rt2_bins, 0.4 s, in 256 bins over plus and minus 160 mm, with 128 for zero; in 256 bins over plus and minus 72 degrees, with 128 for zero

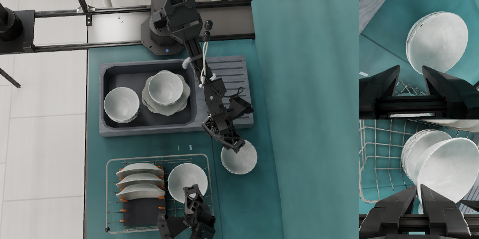R 63 -228 166, -7 41 -91, -20 89 42, 2. L 184 -32 113, 20 -21 -96, 67 -69 29, 33. Camera 14 -285 1275, 2 29 -96, 100 -6 0

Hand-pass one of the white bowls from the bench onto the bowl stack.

0 129 128 127 127 129 127 255 128 128 127 128 128 128 115
